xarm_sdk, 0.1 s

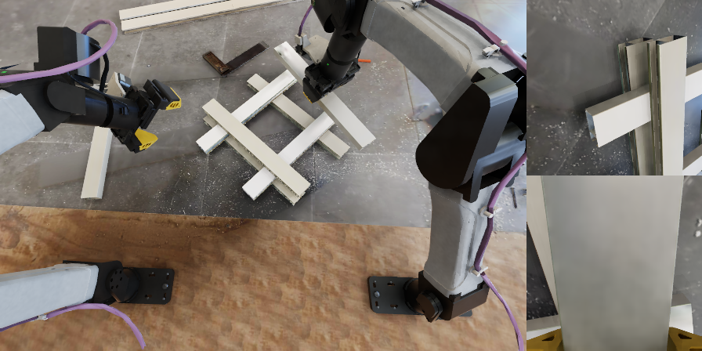R 450 -114 103, 13 7 -99, 59 -81 2, 40. L 340 243 134, 40 -36 -84, 54 -65 53, 89. Camera 61 7 573, 34 3 -94, 3 -100 -2
right.set_servo_cartesian([450.2, -113.8, 103.2, 179.0, -8.4, 36.5])
right.set_gripper_position(367)
left.set_servo_cartesian([340.2, 243.5, 134.2, 147.7, -4.0, 42.3])
left.set_gripper_position(816)

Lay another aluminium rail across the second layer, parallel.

right.set_servo_cartesian([458.6, -63.5, 85.0, 180.1, -7.7, 45.6])
right.set_gripper_position(0)
left.set_servo_cartesian([334.1, 313.4, 131.5, 159.1, -3.4, 27.0])
left.set_gripper_position(825)
